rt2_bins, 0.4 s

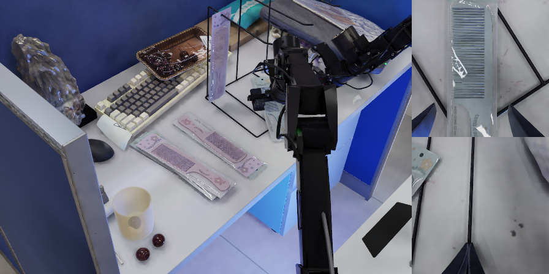R 420 -258 12, 61 10 -78, -5 -98 -17, 4. L 426 -96 32, 34 -27 -90, -58 -81 3, 77. Camera -135 694 843, 52 -49 -70, -69 -73 0

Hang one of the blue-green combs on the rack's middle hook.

0 128 128 128 128 128 128 255 133 124 121 128 128 128 34
